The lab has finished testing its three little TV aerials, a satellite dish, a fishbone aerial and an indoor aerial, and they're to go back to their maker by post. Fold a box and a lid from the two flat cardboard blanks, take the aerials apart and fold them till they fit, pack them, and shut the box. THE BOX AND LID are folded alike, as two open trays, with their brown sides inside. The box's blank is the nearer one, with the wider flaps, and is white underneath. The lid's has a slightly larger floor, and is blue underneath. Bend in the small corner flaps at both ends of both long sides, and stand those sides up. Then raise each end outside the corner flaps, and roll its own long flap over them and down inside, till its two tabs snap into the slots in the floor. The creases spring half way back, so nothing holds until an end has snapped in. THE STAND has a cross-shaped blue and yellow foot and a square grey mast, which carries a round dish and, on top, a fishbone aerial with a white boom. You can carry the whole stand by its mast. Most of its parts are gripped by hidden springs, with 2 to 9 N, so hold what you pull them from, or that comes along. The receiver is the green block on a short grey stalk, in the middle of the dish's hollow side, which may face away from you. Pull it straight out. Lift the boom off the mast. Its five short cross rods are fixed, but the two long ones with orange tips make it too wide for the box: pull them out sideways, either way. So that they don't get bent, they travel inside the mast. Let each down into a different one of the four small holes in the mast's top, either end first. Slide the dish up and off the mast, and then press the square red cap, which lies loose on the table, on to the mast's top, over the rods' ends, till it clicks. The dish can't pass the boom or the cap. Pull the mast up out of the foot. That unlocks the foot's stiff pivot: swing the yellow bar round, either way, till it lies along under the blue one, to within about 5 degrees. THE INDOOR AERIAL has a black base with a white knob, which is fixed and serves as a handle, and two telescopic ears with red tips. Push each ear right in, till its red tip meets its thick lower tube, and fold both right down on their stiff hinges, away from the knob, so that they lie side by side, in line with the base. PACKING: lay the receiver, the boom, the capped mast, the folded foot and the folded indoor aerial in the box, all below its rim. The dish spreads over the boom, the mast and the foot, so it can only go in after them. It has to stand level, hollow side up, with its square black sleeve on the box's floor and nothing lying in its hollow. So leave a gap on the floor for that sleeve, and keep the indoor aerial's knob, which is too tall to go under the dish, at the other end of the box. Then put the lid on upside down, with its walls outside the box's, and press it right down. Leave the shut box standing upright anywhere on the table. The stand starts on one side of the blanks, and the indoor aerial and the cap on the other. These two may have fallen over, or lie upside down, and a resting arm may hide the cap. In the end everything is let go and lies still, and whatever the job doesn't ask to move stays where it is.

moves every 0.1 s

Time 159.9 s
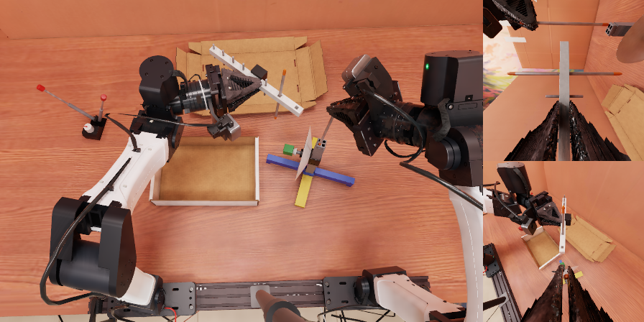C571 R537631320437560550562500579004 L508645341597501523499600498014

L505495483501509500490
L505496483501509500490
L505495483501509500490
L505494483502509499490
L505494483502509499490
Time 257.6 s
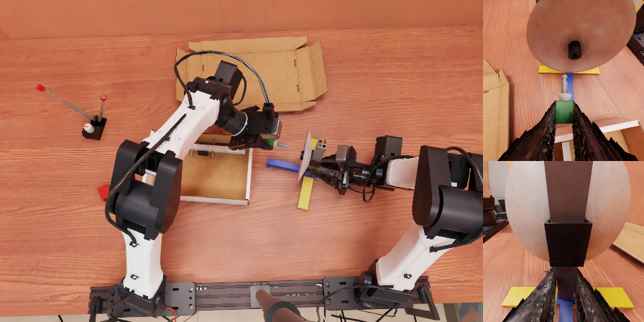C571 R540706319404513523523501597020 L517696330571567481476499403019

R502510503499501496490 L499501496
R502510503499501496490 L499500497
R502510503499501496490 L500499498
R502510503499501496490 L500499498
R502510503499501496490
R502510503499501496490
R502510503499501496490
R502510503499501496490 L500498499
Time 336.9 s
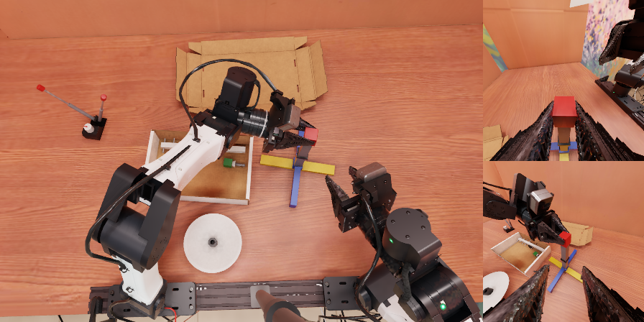C571 R546659300462535586591499541044 L537669324597517481480503402027

L500547507492493511490
L500550508491493511490
L499553508491492512490
L499556508490492512490
L499558509490491513490
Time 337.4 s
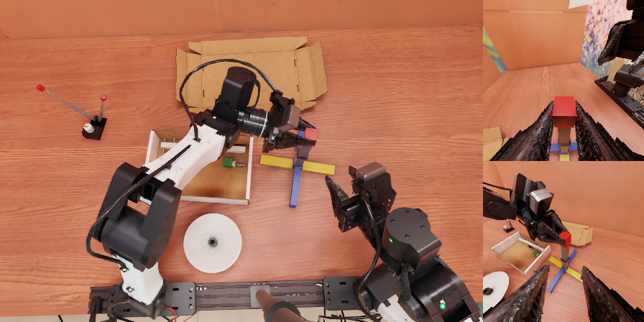C571 R546659300462535586591499541044 L537668324597516480479504402027

L499558508490491514490
L499558508490491514490
L499558508490491514490
L499558508490491514490
L499558508490491514490
L499558508490491514490
L499558508490491514490
L499558508490491514490
L499558508490491514490
R502514510500488500500 L499543506492493510490
R504528521501477501500 L500528504495495507490
R499549524498464498500 L500514502497498504490
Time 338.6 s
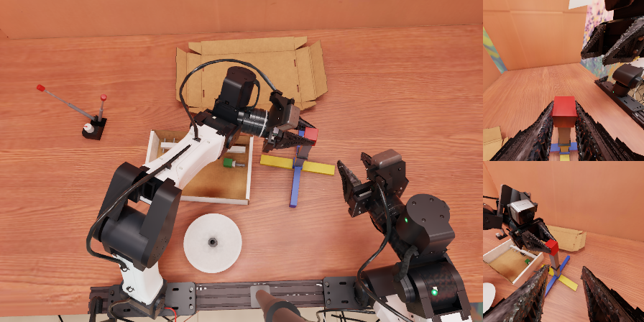C571 R553660309462531587592499540044 L537668324597516480479503402027

R483563516495450498500 L500500500500500500490
R478557511498446501500
R481548508503447503500 L500503501
R485538508508450505500 L500502501499499501514
R491524515515453505500 L500503501499499501505
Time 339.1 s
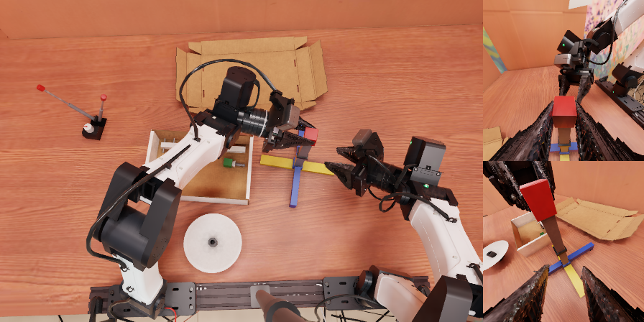C571 R550688319422543546556517581044 L537668324597516480479503402031

R488516515520459505500 L500502501499499501518
R484515515525466505500 L500503501499499501512
R478513510525475504500 L500502501499499501508
R471513503520481504500 L500502501
R467512497512486504500 L500502501
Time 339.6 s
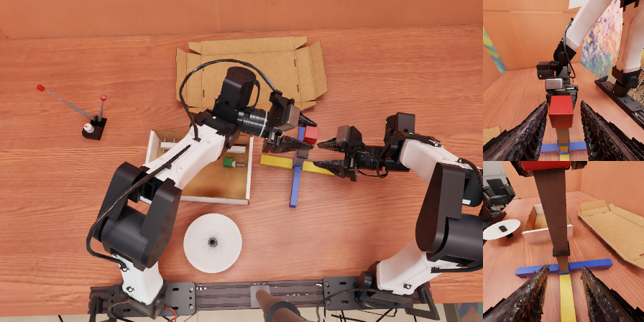C571 R543698324409536519522503598044 L537669324597516480479503402046

R468513496505489505500 L500502501
R478508493500493505500 L500502501
R489504490495497506500 L500502501
R496499492496500505500 L500502501
R497498493497500505500 L500502501
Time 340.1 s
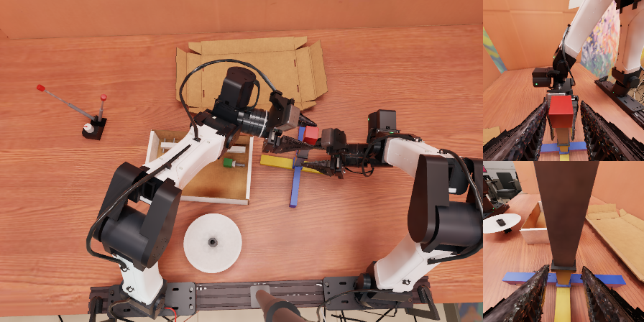C571 R537701325407535514514498599044 L537669324597516480479503402046

R497498492496500505500 L500502501
R497498491496500505500
R497498491497500505500
R497498491497499505500
R497499491497499505500
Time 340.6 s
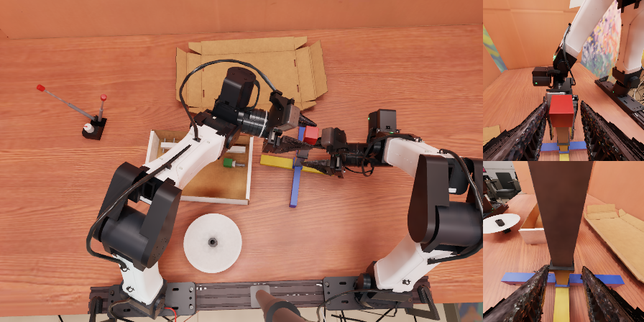C571 R537701325407535514514498599044 L537669324597517481480503402046

R497499491497499505500
R497498491497499505500
R497498491497499505500
R497498492497499505500
R497498492497499505500
R497498492497499505500
R497498492498499505500
R497497492498499505500
R498498493498500504500
R498499493498500504500
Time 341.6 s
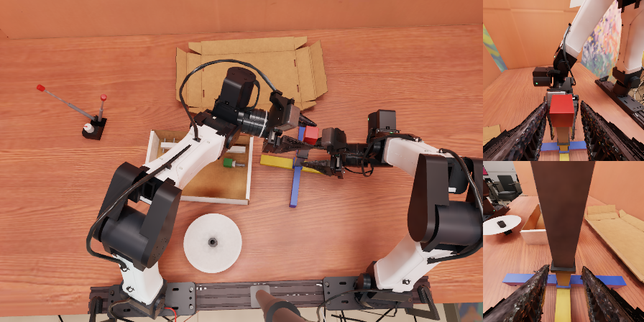C571 R536701325407534514514499599044 L537669324597517481480503402046

R498500492498500503500
R498500492497500503500
R498500492497500503500
R498500492497500503500
R498500492497500503500
R498500492497500503500
R499500493498500503500
R499499496
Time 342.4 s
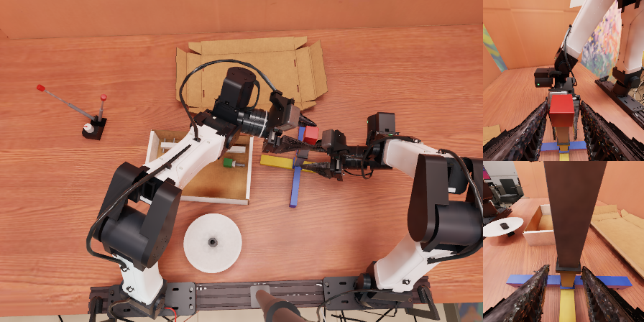C571 R536701323406532513514501599044 L537669324597517481480503402046

R500499498
hold
hold
hold
R495502498
R489504497
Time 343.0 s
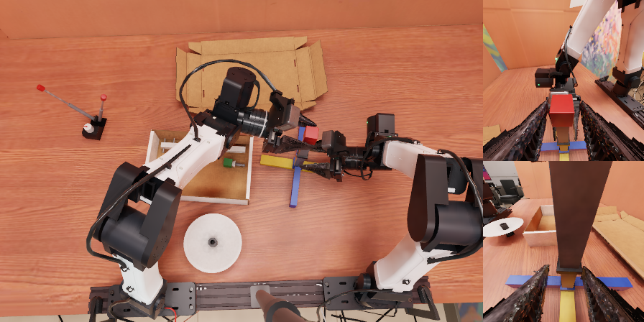C571 R535702323406531513514499599044 L537669324597517481480502402046

R490510497498500499500
R495515498496501498500
R500520501497501497500 L500509500498499497500
R501526500496501496500 L500519501497499494500
R501529499497501495500 L499529499492498494500
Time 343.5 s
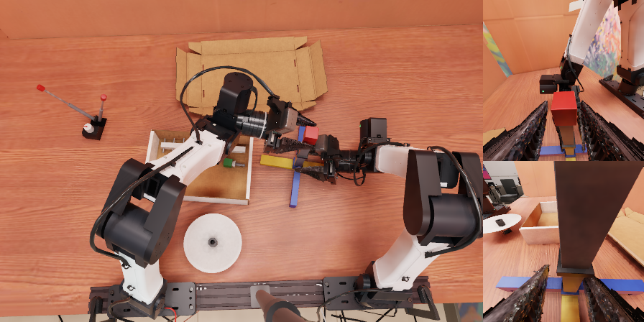C571 R533707323406531513514500599044 L537672325598512483482510402046

R501528500498500495500 L498532498487499494500
R501521500498500496500 L498521497487500497500
R501519501499500496500 L498517497486500498500
R501516502501500496500 L499511498491500496500
R501520501500500495500 L499513499492500496500
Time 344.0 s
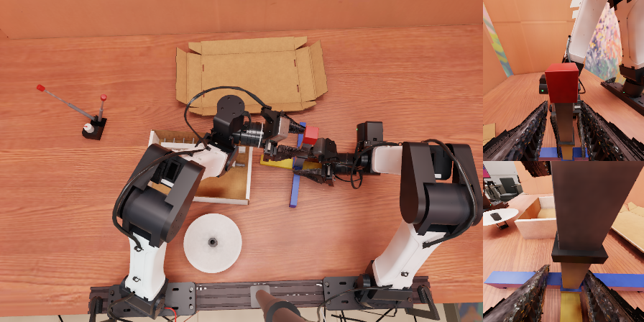C571 R533712323406531512513501599044 L537681325599502485485505401046

R501521500498501494500 L499515498490500498500
R502524500498501493500 L499508498492501500500
R502527499497501492500 L500501499495501500500
R503530499497501490500 L500497500
R504533499497501489500 L500497500
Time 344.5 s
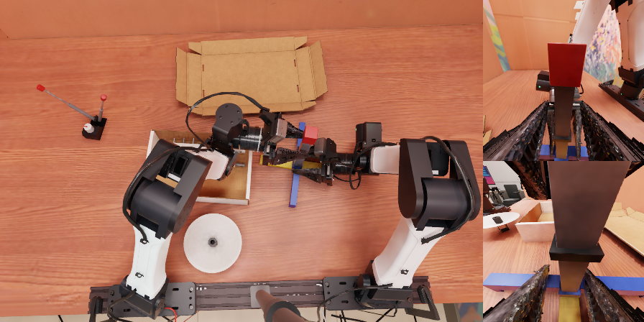C571 R532711323404525512513500599044 L537684324599500485485497401046

R504536499497501487500 L500497499
R505536499497502486500 L500496499
R505536499496502485500 L500496500
R506537499496502484500 L500496500
R506537498496502484500 L500496499
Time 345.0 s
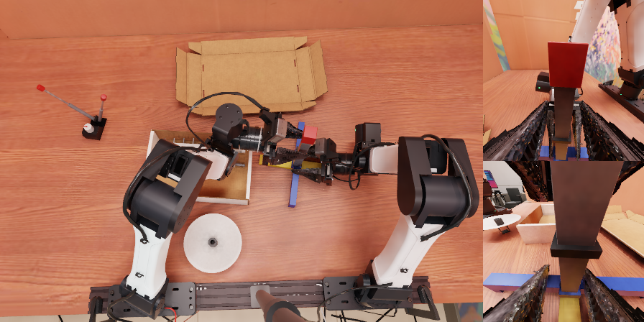C571 R532711323403523512512500599044 L537684324599500485485497401046

R506537499496502484500 L500496499
R506537499496502483500 L500496500
R506537499496502483500 L500497500
R506537499496502483500 L500496499
R506537499496502483500 L500497499
R506537499496502483500 L500497499
R506537499496502483500 L500497499
R506537499496502483500 L500497500
R506537499496502483500 L500497499
R506537499496502483500 L500497500
R506537499496502483500 L500497500
R506537499496502483500 L500497500
R506537499496502483500 L500497500
R506537499496502483500 L500497500
R506537499496502483500 L500497500
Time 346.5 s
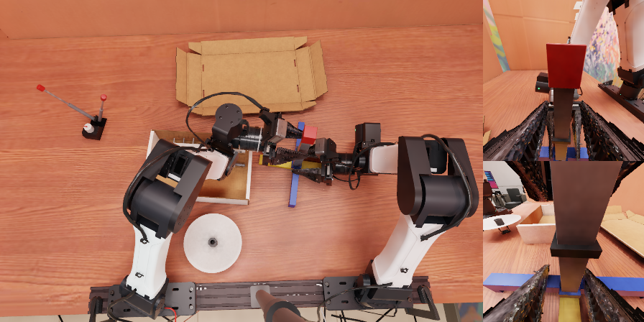C571 R532711323403522512512500599044 L537684324599500485485497401046

R506537499496502483500 L500497500
R506537499496502483500 L500498501
R506537499496502483500 L500498501
R506537499496502483500 L500498501
R506537499496502483500 L500498501
R506537499496502483500 L500498501
R506537499496502483500 L500498501
R506537499496502483500 L500498501500500500495
R506537499496502483500 L500498501500500500495
R506537499496502483500 L500498501500500500490
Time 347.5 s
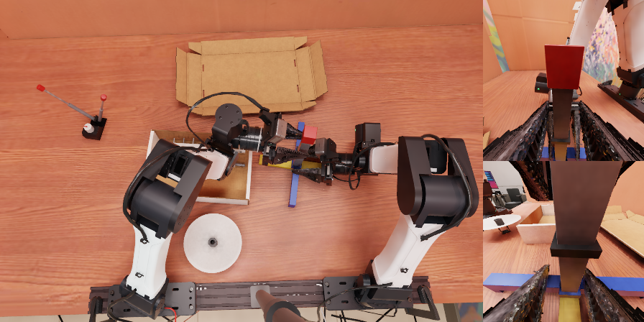C571 R532711323403522512512500599044 L537684324599500484484498401040

R506537499496502483500 L500498501500500500490
R506537498496502483500 L500498501500500500490
R506537499496502483500 L500498501500499500490
R506537498496502483500 L501498501500499500490
R506537499496502483500 L501498501500500500490
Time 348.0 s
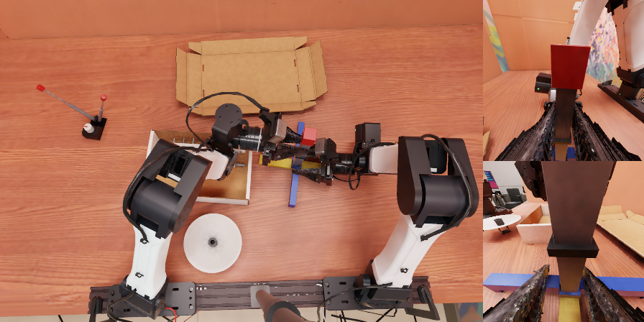C571 R532711323403522512512500599044 L537684324599500484484497401022

R506537499496502483500 L500498501500500500490
R506537499496502483500 L501498501501500500490
R506537499496502483500 L501498500500500500490
R506537499496502483500 L502498498499501500495
R506537499496502483500 L502498498499501500495
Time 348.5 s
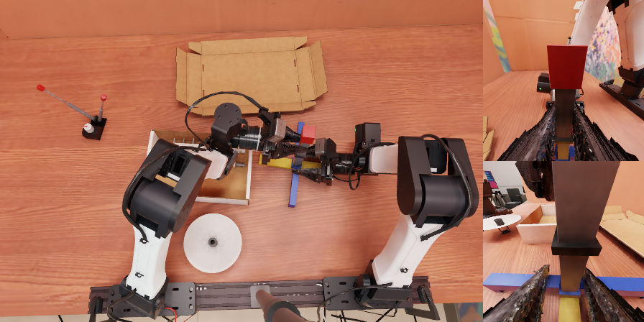C571 R532711323403522512512500599044 L536684325599500486486499401020

R506537499496502483500 L502498498499501500495
R506537499496502483500 L502498498499501500505
R506537499496502483500 L502498498
R506537499496502483500 L502498498
R506537499496502483500 L502498498
R506537499496502483500 L501498498
R506537499496502483500
R506537499496502483500
R506537499496502483500
R506537499496502483500
R506537499496502483500
R506537499496502483500
R506537499496502483500 L500492499500501499500
R506537499496502483500 L500484499501502497500
R506537499496502483500 L500478499502503496500
R507537499496503483500 L501472497503504495500
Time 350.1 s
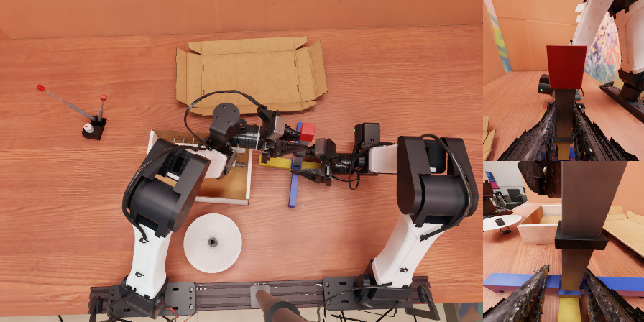C571 R532711323403522511511500599044 L536683326599499486486497401020

R507537499496503483500 L501468497504504495500
R507537499496503483500 L502467496505504494500
R507537499496503483500 L502464496506505494500
R507537499496503483500 L502464497506504494500
R507537499496503483500 L502465498506502494500
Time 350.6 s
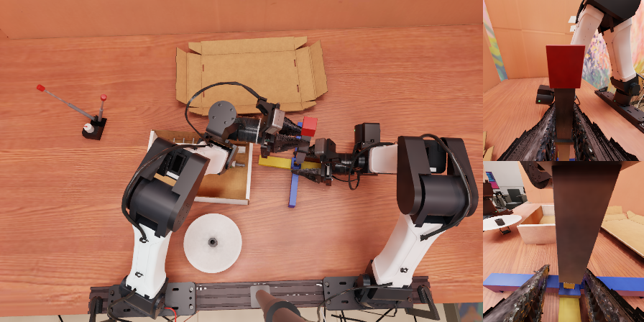C571 R532711323403522511511500599044 L536675325598493480480499402020

R507537499496503483500 L502465499506501494500
R507537499496503483500 L502471500506500495500
R507537499496503483500 L502477501506499496500
R507537499496503483500 L502482501506498496500
R507537499496503483500 L502483501507497496500
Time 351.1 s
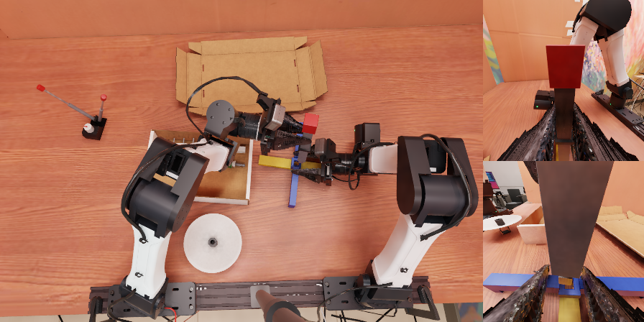C571 R532711323403522511511500599044 L536670324597492477477498403020

R507537499496503483500 L502483502508497496500
R507537499496503483500 L502483502508497496500
R507537499496503483500 L502483502508497495500
R507537499496503483500 L502483502508497495500
R507537499496503483500 L502484502508497496500
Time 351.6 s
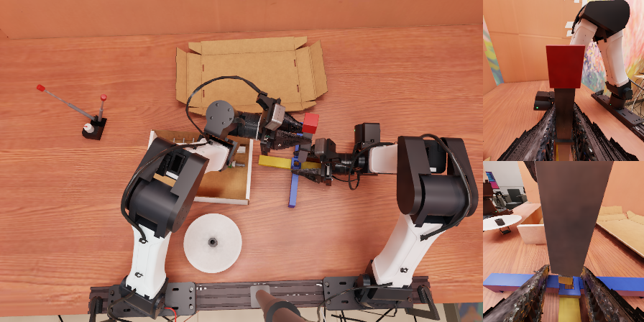C571 R532711323403522511511500599044 L536670324597491477476498403020

R507537499496503483500 L502486502507497496500
R507537499496503483500 L502486502508497496500
R507537499496503483500 L502485502508497496500
R507537499496503483500 L502485502508497496500
R507537499496503483500 L502485502508497496500
R507537499496503483500 L502485502508497496500
R507537499496503483500 L502485502508497496500
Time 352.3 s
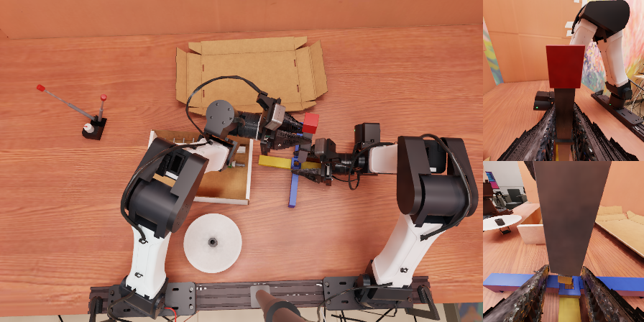C571 R532711323403522511511500599044 L536669324597491476476499403020

R507537499496503483500 L502486502507497496500
R507537499496503483500 L502490503505497497500
R507537499496503483500 L502495503503497498500
R507537499496503483500 L502498503502497498500
R507537499496503483500 L502497503501497498500
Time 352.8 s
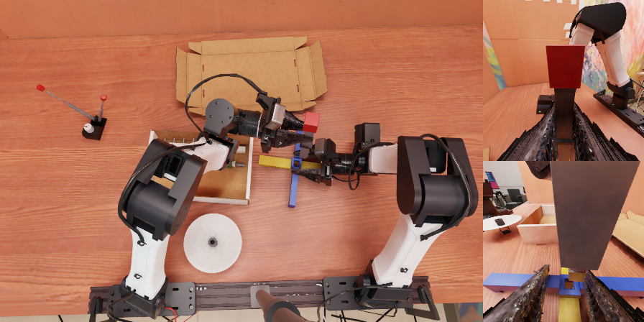C571 R532711323403522511511500599044 L536667324597491477477504403020

R507537499496503483500 L501497502
R507537499496503483500 L501498502
R507537499496503483500 L501498502
R507537499496503483500 L501498502
R507537499496503483500 L488496503500496512490
R507537499496503483500 L476494503500493525490
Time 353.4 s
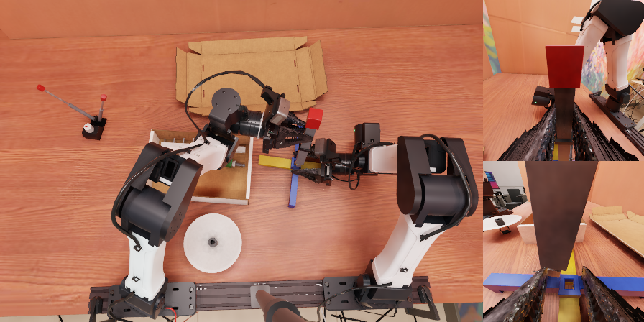C571 R532711323403522511511500599044 L536671325598501479480479404020

R507537499496503483500 L459480497519494527490
R507537499496503483500 L452473502535499526490
R507537499496503483500 L442484507534498532490
R507537499496503483500 L434491510534499537490
R510513498497502487500 L432495514536502535490
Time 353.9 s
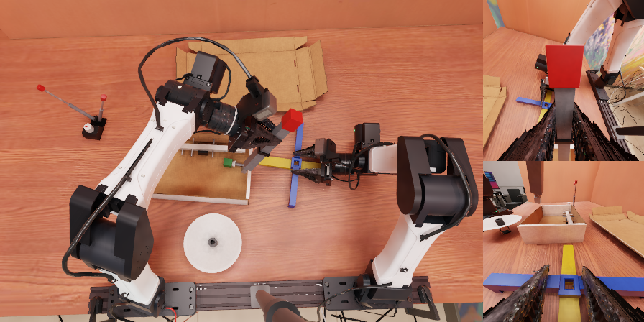C571 R532711323403522511511500599044 L515663321587547486496477403020

R514489496499500492500 L436503516531503533490
R514477496497499492506 L433518511520504531490
R513467504502497494506 L429526507513504528490
R510472512500496486508 L426528504510505526490
R508484513494496478506 L426527501508505525490
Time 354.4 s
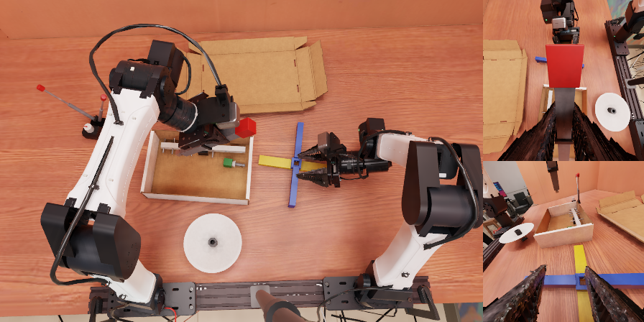C571 R534704319405532502509521597053 L488668323561579496499496400020

R507495510488498470509 L427526498506506524490
R506500507482500466506 L427527495504505524490
R506502505480504463508 L426531492502505525490
R509503506480508461506 L425533489500504525490
R510503506482512459509 L425533487498504525490
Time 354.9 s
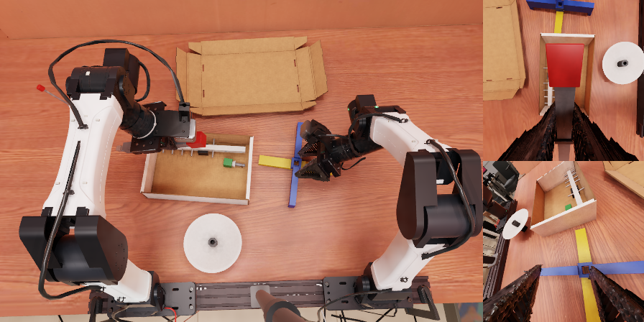C571 R534704319424564488520540589067 L459676322533595500496502400020

R511502507485515458507 L425532487498504525490
R512500507489518457509 L425532487498504526490
R514499508493521457506 L424531486498504526490
R514498510498523457509 L447523487496503518490
R515497511502525457507 L471515488495503510490
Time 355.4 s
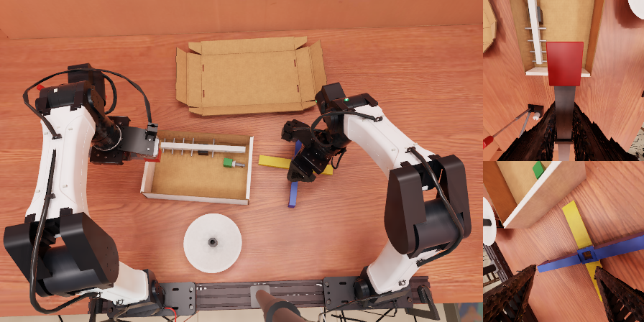C571 R534707317462591483554536576082 L434684319504600502493502400020

R515495512508527458510 L490511491496502504490
R515493513513529459507 L496510492496501501490
R515490515513522470500 L497510493496500500490
R515488517512516481500 L498510493496500499490
R514487517510510490500 L499510493496500499490
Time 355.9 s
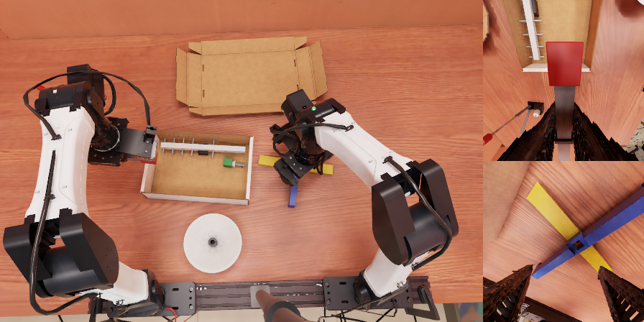C571 R536709317495600492578509562090 L432684319500600502491502400020

R509487514508505494500 L499510493496500499490
R506487513507502496500 L499510493496500499490
R505487512507501497500 L499510493496500499490
R504486512507501498500 L499510493496499499490
R504487512507501498500 L499510493496499499490
R503487512507501498500 L499510493496499499490
R504487511506500498500 L500510494496499499490
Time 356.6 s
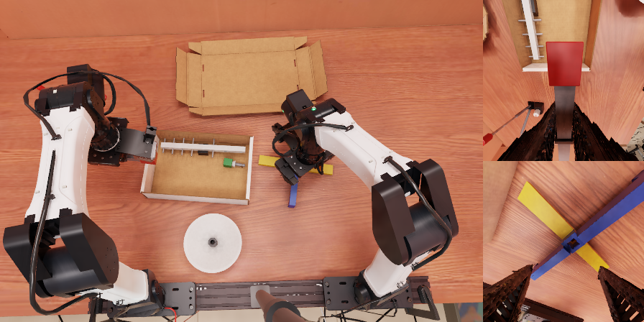C571 R537709317498600493580506560090 L432684318500600501491501400020

R504486511506500498500 L500510493496499498490
R503486512507500498500 L499508495497499499490
R503487512507500498500 L499508495497499499490
R503487512507500498500 L499508495497499499490
R503486511507500498500 L499508495497499499490
R504487511506500498500 L499507496497499499490
R504486511506500498500 L499507496497499499490
R503486512507500498500 L499506497
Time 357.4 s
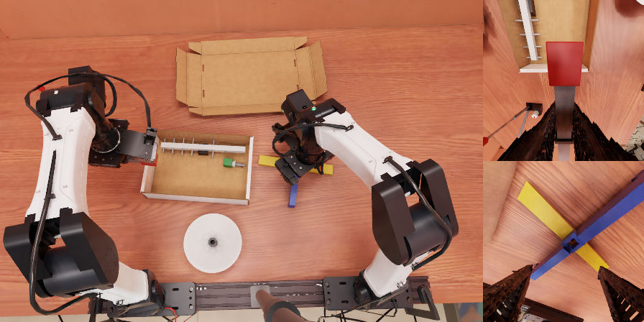C571 R537709317498600493580506560090 L432685318500600500491500400020

R503487512507500498500 L499506497
R503487511507500498500 L499506497
R503487511507500498500 L499506497
R504487511506500498500 L500505498
R504487510506500498500 L500504499
R503486511507500498500 L500503500
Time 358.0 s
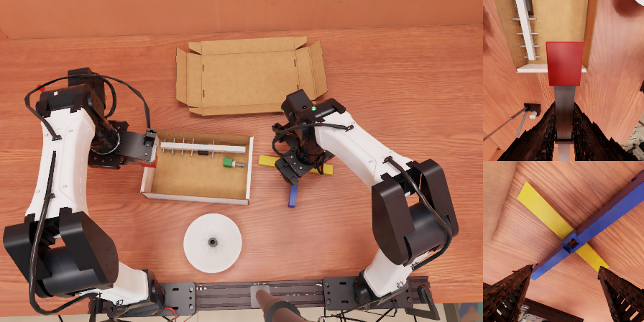C571 R537709317498600493580506560090 L432685317501600499492499400020

R503487511507500498500 L500503500
R504492512507500498500 L500503500
R505497513507500497500 L500503500
R507500512506500496500 L501503500
R507500510505500496500 L501503500
R508503507504500496500 L500503500
R509506507504500496500 L500503500
